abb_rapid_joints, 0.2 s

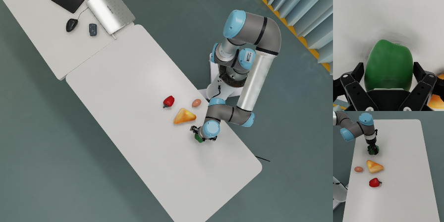R joints 156 -97 -113 -58 90 8, 329 397 31, 0 0 -100, 84 -54 0, 89. Camera 563 480 1413, -4 -18 -98, -99 14 1
MoveAbsJ [155.5,-96.6,-112.9,-58.2,89.5,7.8], vmax, fine, tool0;
g_MoveTo 89.0;

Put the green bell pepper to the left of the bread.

MoveAbsJ [155.5,-95.9,-112.0,-59.8,89.5,7.8], vmax, fine, tool0;
